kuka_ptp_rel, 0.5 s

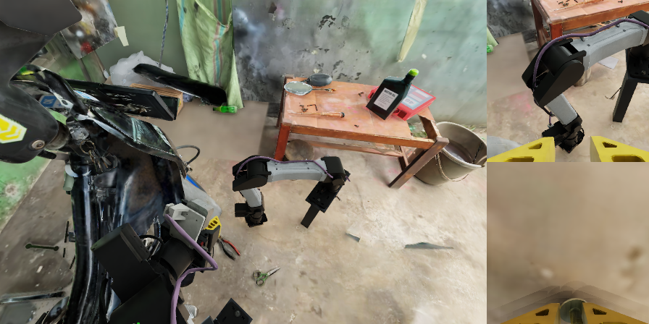R joints 42 180 72 18 0 77, 199 -130 17, 0 1 -100, -57 -82 -1, 11. L joints -10 48 60 -62 60 45, 143 138 691, 17 -91 -38, -98 -18 0, 18. Camera -28 231 1151, 38 -45 -81, -76 -64 0

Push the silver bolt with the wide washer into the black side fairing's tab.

R: PTP_REL {A1 -0.22, A2 -2.61, A3 -2.63, A4 0.04, A5 -0.19, A6 -0.22}
R: GRIP(0.0)
L: GRIP(17.8)
